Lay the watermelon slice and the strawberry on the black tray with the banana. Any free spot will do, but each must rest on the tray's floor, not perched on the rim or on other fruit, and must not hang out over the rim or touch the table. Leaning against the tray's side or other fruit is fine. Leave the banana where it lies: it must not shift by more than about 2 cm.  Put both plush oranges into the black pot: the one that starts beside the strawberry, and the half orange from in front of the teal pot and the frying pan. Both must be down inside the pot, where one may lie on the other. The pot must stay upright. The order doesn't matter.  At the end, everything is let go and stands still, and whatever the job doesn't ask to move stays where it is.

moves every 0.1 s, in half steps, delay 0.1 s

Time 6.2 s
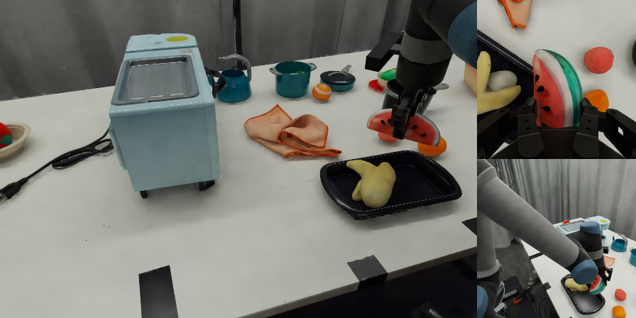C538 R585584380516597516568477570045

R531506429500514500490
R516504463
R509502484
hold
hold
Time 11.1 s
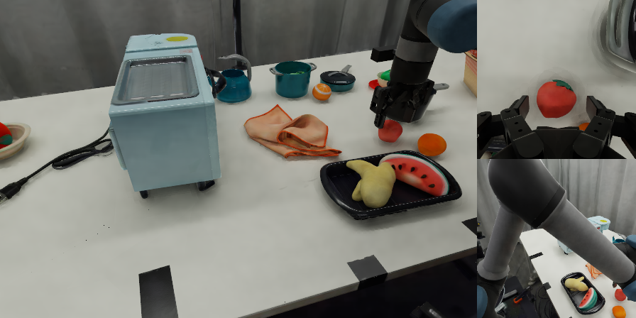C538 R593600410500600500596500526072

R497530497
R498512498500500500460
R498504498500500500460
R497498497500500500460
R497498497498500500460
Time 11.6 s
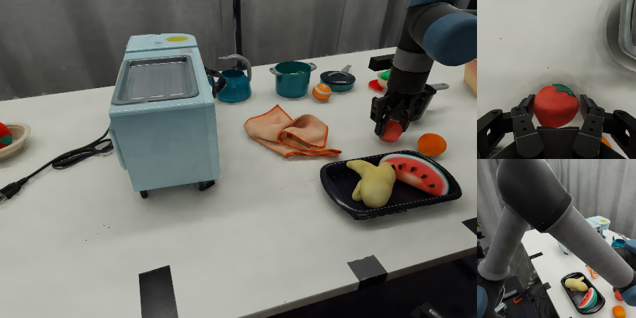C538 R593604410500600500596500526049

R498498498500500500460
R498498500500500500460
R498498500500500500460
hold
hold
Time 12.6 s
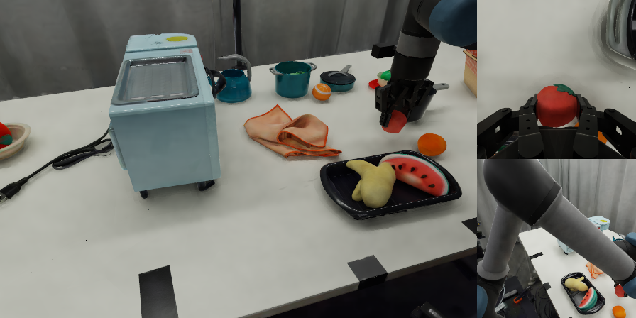C538 R592594408500600499596500527042

R476448397502480500490
R470484367500474500490
R471494371500472500490
R468500370500472500490
R468500370500472500490
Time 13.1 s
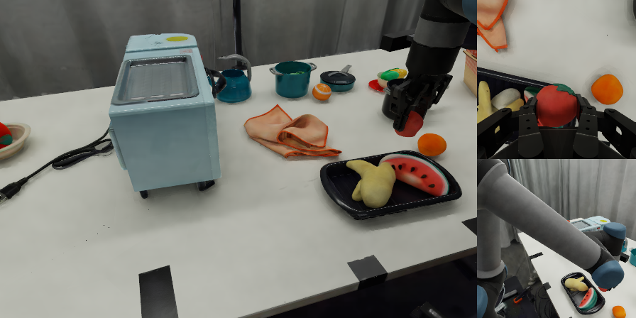C538 R587585384500600500590500543042

R471500383500476500490
R476500395500480500490
R482500420500488500490
R485500436500494500490
R492500467
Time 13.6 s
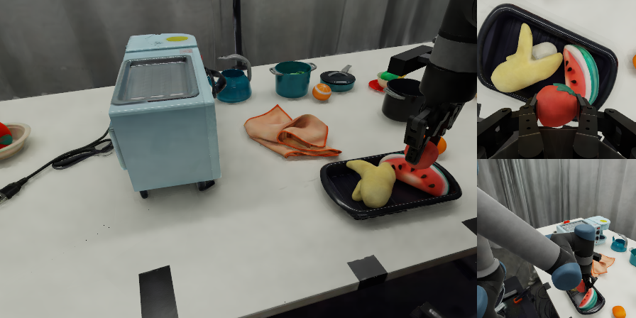C538 R581585360500600500583500556042

R497500486
hold
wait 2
R500520500
R500540500
R500558500
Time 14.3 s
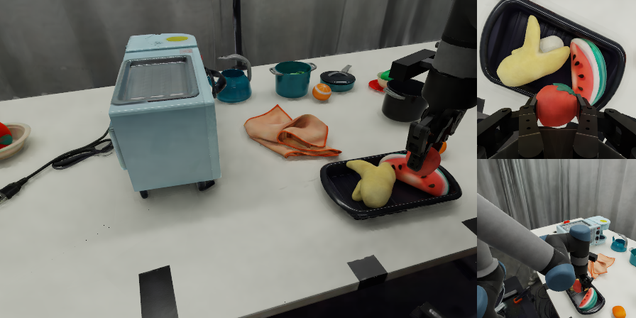C538 R581586357500600500582500557042

R500560500
R500554498
R500546498
R500532498
R500526498
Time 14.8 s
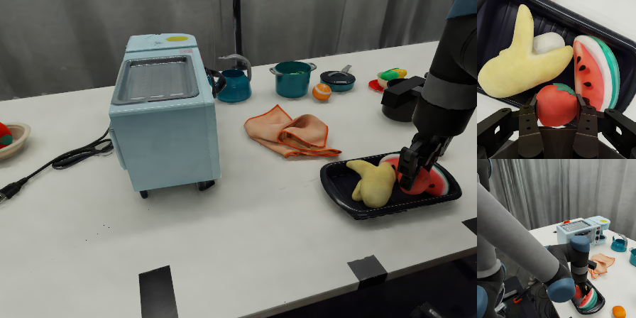C538 R581598357500600500582500557042

R499516496500500500516
R501510496500500500516
R502504498498500500516
R500502498498500500513
hold
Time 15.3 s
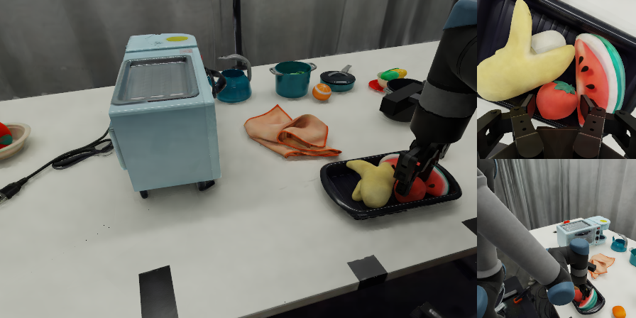C538 R581600357500600500582500557057

hold
hold
hold
R502474500
R502446500
R520416526500512500516
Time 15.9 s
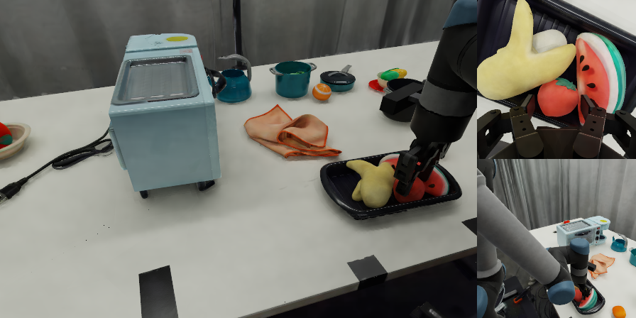C538 R580598357500600500582500557058

R538408551500524500516
R569436585502542500515
R582472598502552500500
R593500610502560500500
R591504611500560500500
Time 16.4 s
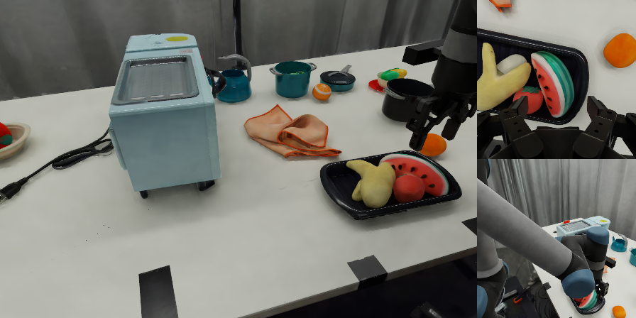C538 R592585371500600500594500533074

R582506600500552500500
R576506589500544500500
R559504569500528500500
R547502555500516500500
R525502529
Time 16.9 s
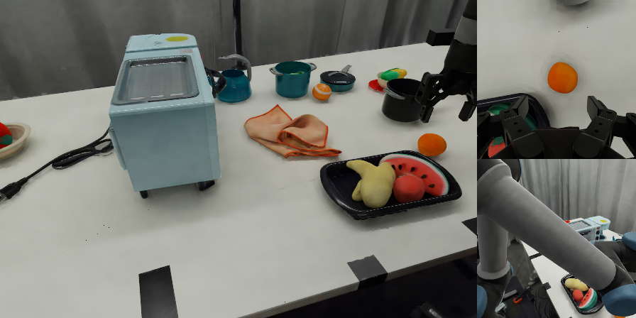C538 R609586392500600500600500500074

R511500512
hold
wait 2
R500524500
R498546500
R498566500
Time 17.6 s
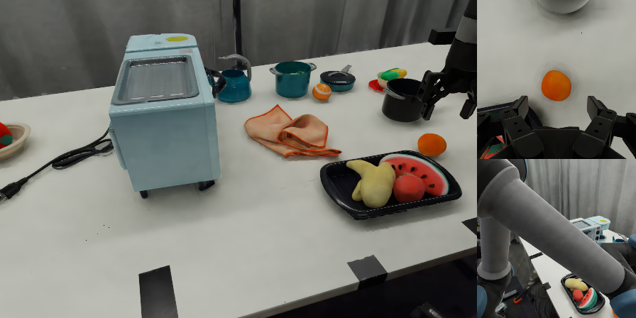C538 R611588394500600500600500498074

R496568501
R496562501
R496554501
R498538498
R498530498
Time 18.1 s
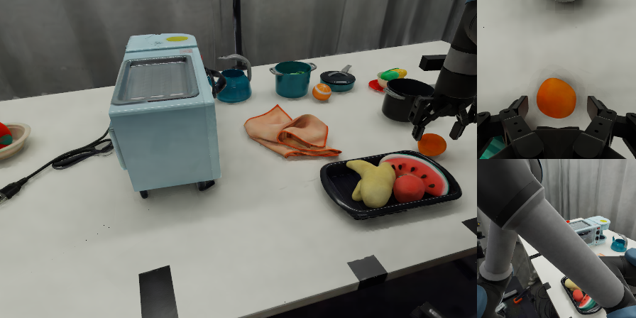C538 R611601395500600500600500498074

R498512498500500500460
R498502498500500500460
R498496498500500500460
R498498498500500500460
R498500500500500500460
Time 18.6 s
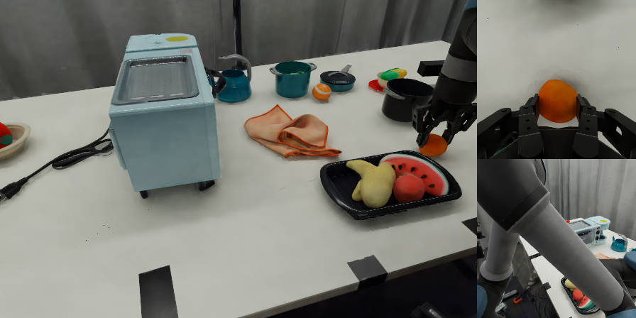C538 R611604394500600500600500498041

R498500500500500500460
R498500500500500500460
R498470500500500500460
R498442500
R500398510500496500490
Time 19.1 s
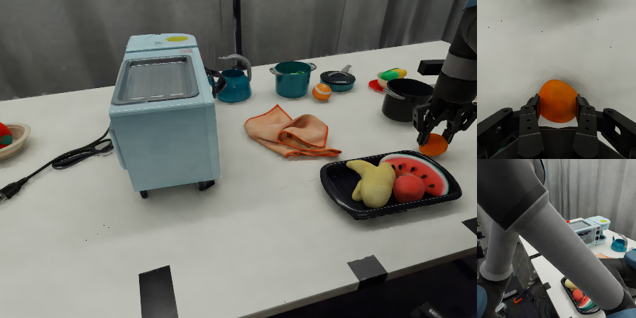C538 R611601394500600500600500498040

R502376518500494500490
R506384562500486500490
R510408598502480500490
R514450632502474500490
R515474638500472500490
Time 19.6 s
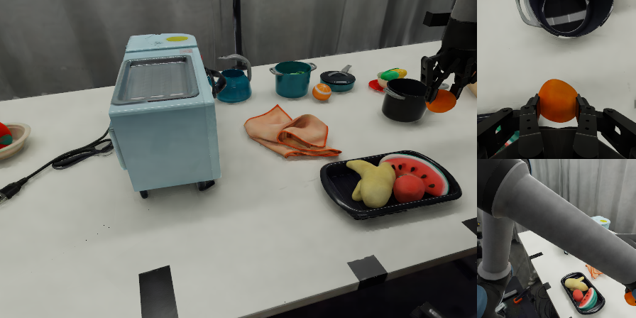C538 R612579406500600500600500507040

R513498630500476500490
R513500618500480500490
R510504590500488500490
R508502572500492500490
R502504536
